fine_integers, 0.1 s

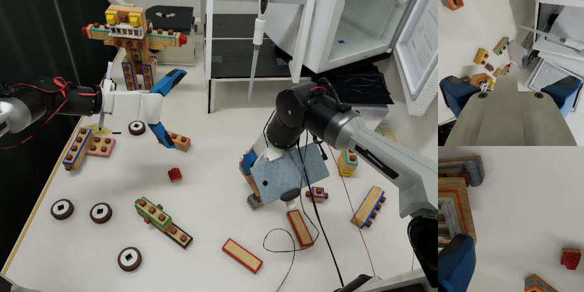R 306 -144 125, 25 6 -97, -41 91 -5, 29. L 405 34 217, 39 -82 -43, 56 -16 81, 47. Camera -136 -16 705, 66 -5 -75, -3 -100 5
30551,-14352,12538,-6059,28161,122,2860,40547,3377,21734,18157,8702,-21,4671

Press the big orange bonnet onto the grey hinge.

29958,-14174,12412,-7297,27931,814,0,40548,3376,21745,18147,8699,-6,4754
